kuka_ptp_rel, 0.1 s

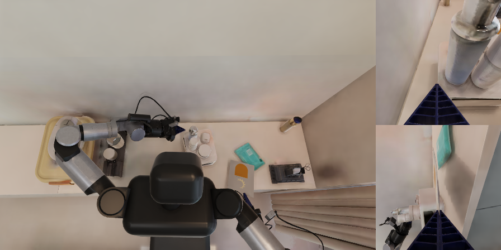R joints 79 -56 12 -102 -24 -74 5, 38 -357 68, 96 16 -23, -22 -4 -97, 3. L joints 80 149 80 -121 125 8 127, 360 -38 144, 18 -83 -53, -98 -21 0, 0. Camera 3 -49 1171, 35 -1 -94, 1 -100 1

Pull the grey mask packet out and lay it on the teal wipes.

R: PTP_REL {A1 0.03, A2 0.02, A3 -0.56, A4 -0.60, A5 -0.76, A6 0.88, A7 0.14}
R: GRIP(0.0)
